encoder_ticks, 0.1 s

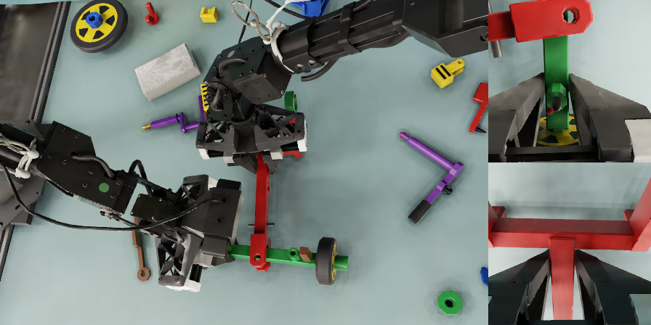R joints -6 28 4 13 60 72, 9 -19 31, -18 0 -98, 8 -100 -2, 15. L joints -15 18 21 -3 29 -10, -122 24 38, -9 -34 -93, -100 6 8, 15. Camera -244 -205 707, 34 29 -89, 10 -96 -27
1981,2362,2088,2192,2733,2864,15,1874,2249,2284,2012,2381,1929,15

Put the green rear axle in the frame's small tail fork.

1968,2360,2091,2185,2727,2874,13,1860,2248,2290,2010,2376,1934,0
